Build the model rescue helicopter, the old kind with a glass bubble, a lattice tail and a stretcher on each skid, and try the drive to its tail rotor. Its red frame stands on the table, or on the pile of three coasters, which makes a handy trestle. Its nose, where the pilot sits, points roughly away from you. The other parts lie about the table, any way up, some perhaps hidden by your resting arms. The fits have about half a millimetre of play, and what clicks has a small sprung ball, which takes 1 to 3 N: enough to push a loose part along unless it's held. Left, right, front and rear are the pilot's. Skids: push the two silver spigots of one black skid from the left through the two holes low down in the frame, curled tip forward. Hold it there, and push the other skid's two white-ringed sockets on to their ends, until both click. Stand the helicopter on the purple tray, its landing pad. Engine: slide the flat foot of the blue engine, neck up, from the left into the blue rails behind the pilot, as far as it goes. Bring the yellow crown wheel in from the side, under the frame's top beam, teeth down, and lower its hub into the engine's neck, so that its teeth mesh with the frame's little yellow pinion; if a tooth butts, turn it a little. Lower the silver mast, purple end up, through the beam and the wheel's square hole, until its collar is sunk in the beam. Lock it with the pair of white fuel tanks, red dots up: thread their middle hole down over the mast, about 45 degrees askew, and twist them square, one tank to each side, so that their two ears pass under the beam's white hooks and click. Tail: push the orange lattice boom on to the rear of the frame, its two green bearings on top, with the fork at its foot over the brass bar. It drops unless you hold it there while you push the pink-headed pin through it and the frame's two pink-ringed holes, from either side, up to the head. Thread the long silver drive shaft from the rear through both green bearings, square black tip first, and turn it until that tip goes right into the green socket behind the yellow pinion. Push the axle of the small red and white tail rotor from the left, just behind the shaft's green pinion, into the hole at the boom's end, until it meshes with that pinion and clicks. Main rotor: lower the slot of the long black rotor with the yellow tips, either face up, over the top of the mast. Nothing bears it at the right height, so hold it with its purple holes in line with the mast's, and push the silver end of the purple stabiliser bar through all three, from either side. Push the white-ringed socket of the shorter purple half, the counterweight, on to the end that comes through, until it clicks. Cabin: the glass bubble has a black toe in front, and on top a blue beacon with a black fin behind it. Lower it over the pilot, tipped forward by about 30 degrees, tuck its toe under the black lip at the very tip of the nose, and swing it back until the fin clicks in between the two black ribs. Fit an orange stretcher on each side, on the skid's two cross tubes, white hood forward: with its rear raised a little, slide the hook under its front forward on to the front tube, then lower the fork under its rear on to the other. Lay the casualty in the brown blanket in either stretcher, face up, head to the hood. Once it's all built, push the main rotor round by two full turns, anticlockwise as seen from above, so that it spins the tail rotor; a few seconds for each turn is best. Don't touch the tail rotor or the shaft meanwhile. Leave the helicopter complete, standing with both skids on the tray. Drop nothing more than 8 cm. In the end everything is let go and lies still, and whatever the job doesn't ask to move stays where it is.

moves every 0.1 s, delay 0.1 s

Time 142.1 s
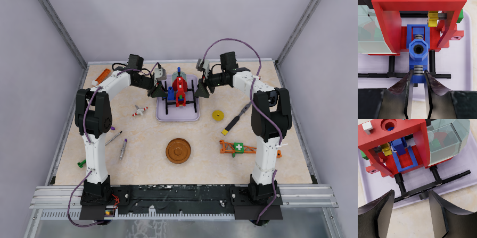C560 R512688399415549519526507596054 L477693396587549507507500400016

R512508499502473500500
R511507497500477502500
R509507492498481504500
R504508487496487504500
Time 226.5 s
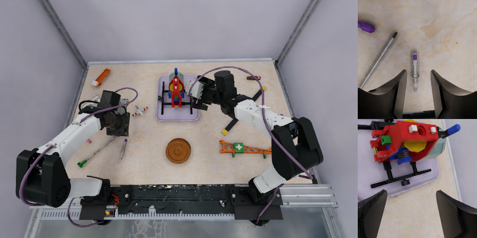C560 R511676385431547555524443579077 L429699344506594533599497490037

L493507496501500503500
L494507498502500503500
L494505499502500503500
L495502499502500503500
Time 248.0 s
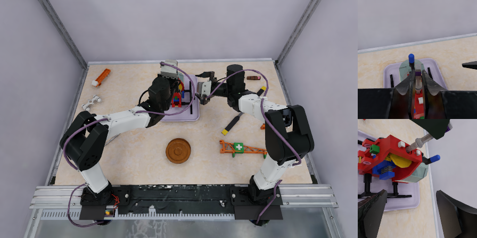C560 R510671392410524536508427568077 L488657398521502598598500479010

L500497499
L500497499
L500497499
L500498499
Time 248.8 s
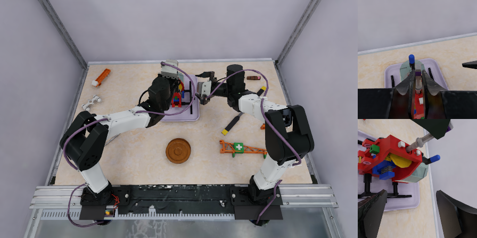C560 R510671392410524536508427568077 L488657398522502598598501478010

L499498500
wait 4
L501501500
L501502500
L501504499
L501506500
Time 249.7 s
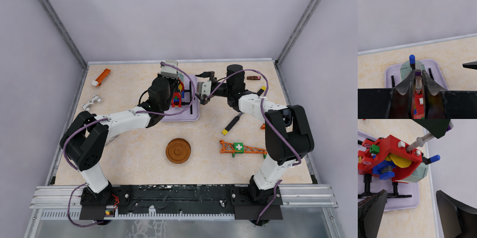C560 R510671392410524536508427568077 L488657398521501598598501479010

L501507500
L501509500
L501508500
L502508501
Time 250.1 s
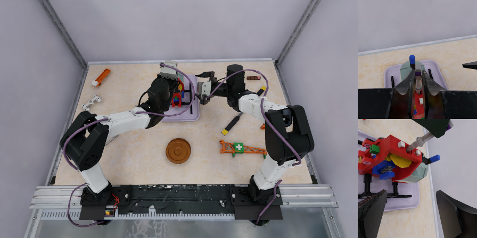C560 R510671392410524536508427568077 L488657398521500598598500479010

L501509501
L501509501
L501509501
L501508501
L501508501
L501508501
L501508501
L501508501
L501508501
L501507500
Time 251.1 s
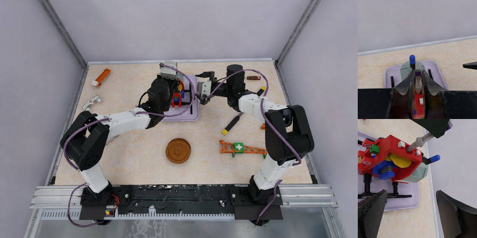C560 R510671392410524536508427568077 L488657398521500598598500479009

L501505500
hold
hold
hold
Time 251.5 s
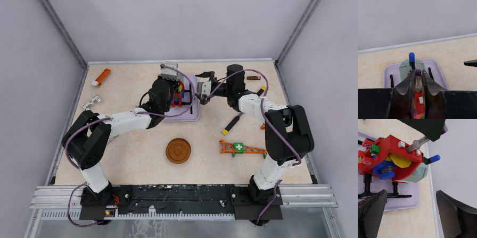C560 R510671392410524536508427568077 L488659398521501598598500479010

L499500500
L499502500
L498504501
L499506500
L499509500
L500512500
L500511500
L500510500
L500510500
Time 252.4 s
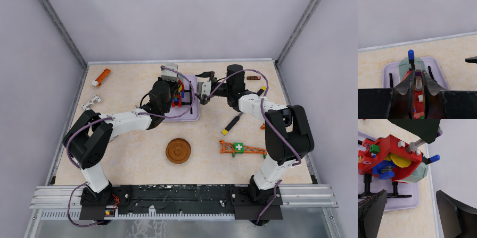C560 R510671392410524536508427568077 L488661398521501598598500479010

L500511500
L500510500
L500510500
L500510500
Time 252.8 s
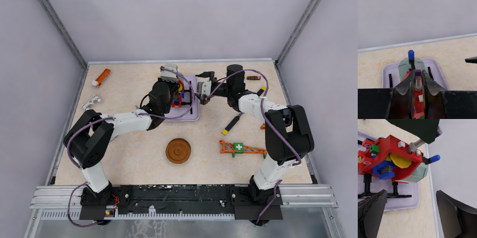C560 R510671392410524536508427568077 L488661398521500598598499479010

L500510500
L500510500
L500510500
L500510500
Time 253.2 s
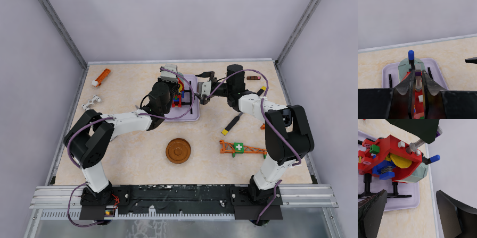C560 R510671392410524536508427568077 L488661398521499598598499479010

L500510500
L500509500498500502492
L500510500497500502492
L500509500497500502492
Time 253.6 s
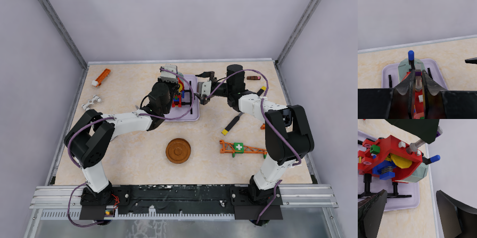C560 R510671392410524536508427568077 L488661398521498598598499479010

L500509500497500502492
L500509500497500502492
L500509500497500502492
L500509500497500502492
L500509500
L499507500496499502492
L498505501495499503492
L498505501495499503492
L498504501496499503492
L498504500497499502492
L498504500497499502492
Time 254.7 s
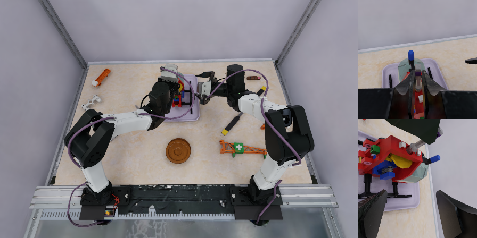C560 R510671392410524536508427568077 L488661398521499598598499479010

L498504500497499502492
L498504500497499502492
L498504500497499502492
L498504500497499502492
L498504500497499502492
L498504500497499502492
L498504500497499502492
L498504500497499502492
L498504500497499502492
L497505501497500502492
L496505502497500502492
L496505503497502502492
L496506503497504502492
L497505503497506502492
L497506503497508503492
L497506502497509503492
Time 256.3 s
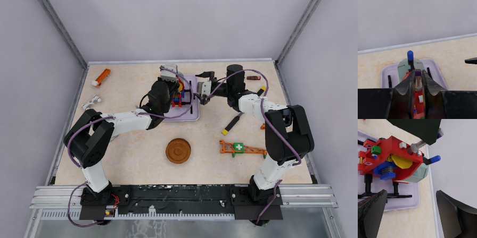C560 R510671392410524536508427568077 L488661399524499597597499476010

L497506501497509503492
L498506499496508502492
L499506498496506502492
L500506496496502502492
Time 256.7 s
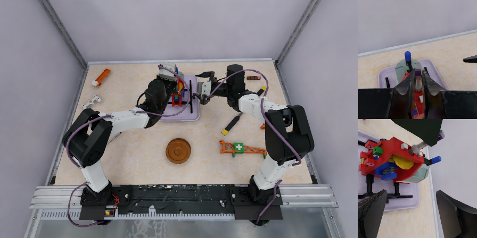C560 R510671392410524536508427568077 L489661400531499595595499469010

L500506495497499502492
L500506494497496502492
L500505494497494502492
L497506495497491502492
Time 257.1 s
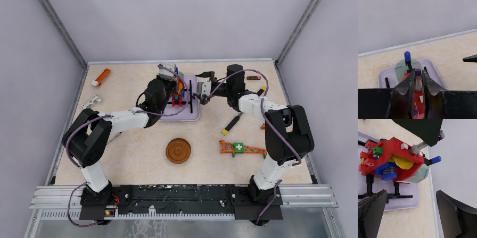C560 R510671392410524536508427568077 L489661400531499595595500469010

L498506495497490502492
L498505495497489502492
L497505495496489502492
L497505495496490502492
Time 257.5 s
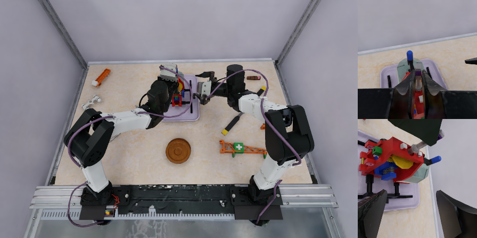C560 R510671392410524536508427568077 L489661399524499597597499476010

L497505495496490502492
L497505494496489502492
L496505494497489503492
L496505494497489503492
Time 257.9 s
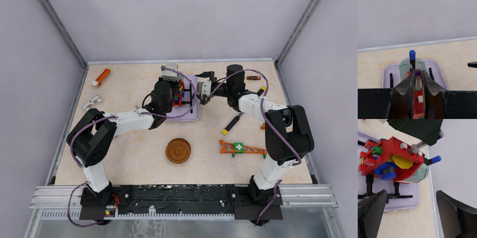C560 R510671392410524536508427568077 L488661399517499599599498483010

L496505494497489503492
L494505496497492503492
L493505497496495503492
L494504497496500503492
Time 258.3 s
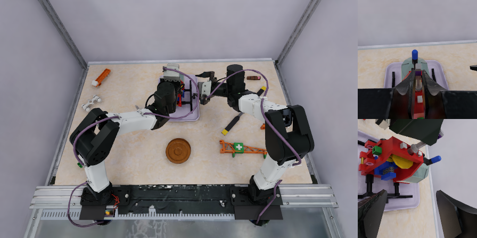C560 R510671392410524536508427568077 L488661399510499599599498490010

L495505497497502503492
L496504497497505503492
L498505496497507503492
L498505496496508504492
L498504496497509504492
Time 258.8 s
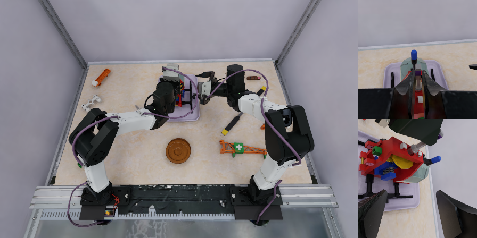C560 R510671392410524536508427568077 L488661399514499599599498486010

L498504496497507504492
L498505496497505503492
L498504496497503503492
L498505496497502503492
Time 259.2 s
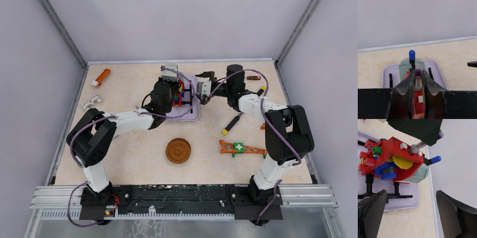C560 R510671392410524536508427568077 L488661399519499598598498481010

L497505496497502503492
L497505496497502503492
L498505496497501503492
L498504497497500503492
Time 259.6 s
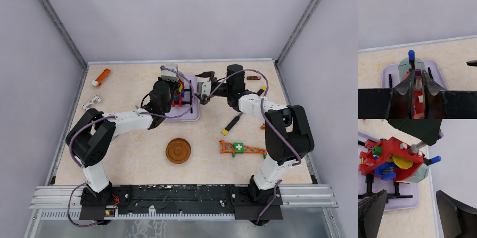C560 R510671392410524536508427568077 L488661399521499598598498479010

L498504497497500503492
L498504497497499503492
L499504498498499502492
L499504498
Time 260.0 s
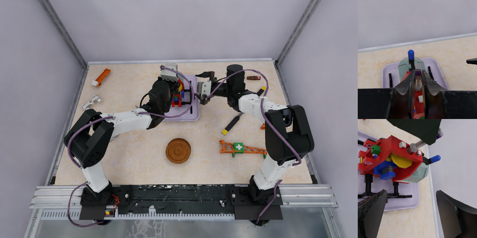C560 R510671392410524536508427568077 L488661399522501598598499478010

L498504499
L497504500
L497504500
L497504500
L498504500
L498504500
L498504500
L498500501
L497496502500500500492
L497496501
L499496501
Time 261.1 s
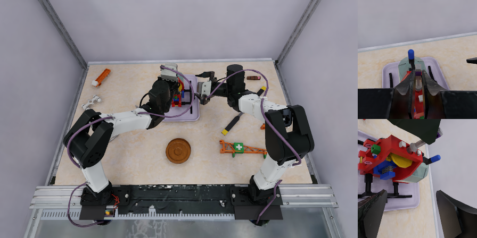C560 R510671392410524536508427568077 L488661399522502598598500478009

L500496501
L500496501
L500496501
L500496501
L500496501
L500496501
L500496501
L500496501
L500496502
L500496502
L500496501
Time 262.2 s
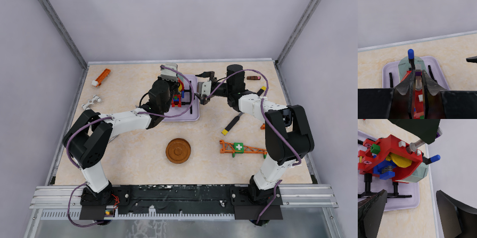C560 R510671392410524536508427568077 L488661398522502597597500478009

L499497501
L499499500501500500492
hold
L499498500
L499499500
L499498500
hold
L499498500
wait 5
L499498499501499499492
L500497498501498499492
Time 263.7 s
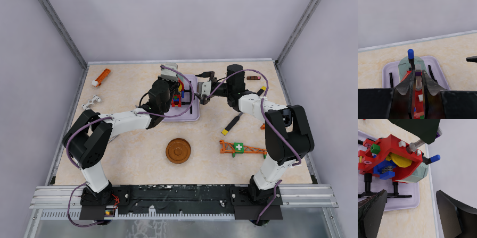C560 R510671392410524536508427568077 L488661398523502597597500477009

L499497498
L500497498
L500498498
L500498498
L500498498
L500498498
L499498499
L497498500
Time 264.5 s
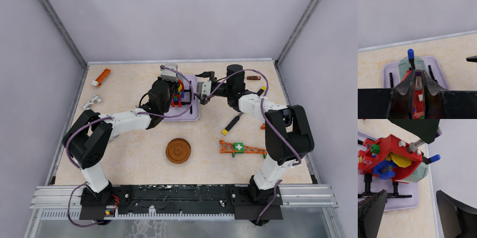C560 R510671392410524536508427568077 L488661398522502597597500478009

L497498500
L498498500
L498498500
L499498500
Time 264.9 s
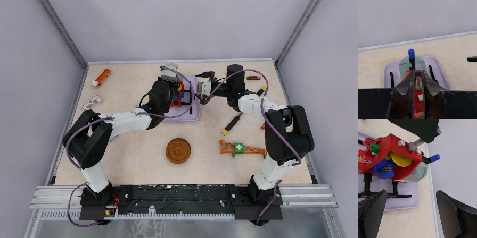C560 R510671392410524536508427568077 L488661398521502598598500479009

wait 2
L500500501
L500501501
L499502501
L500504500
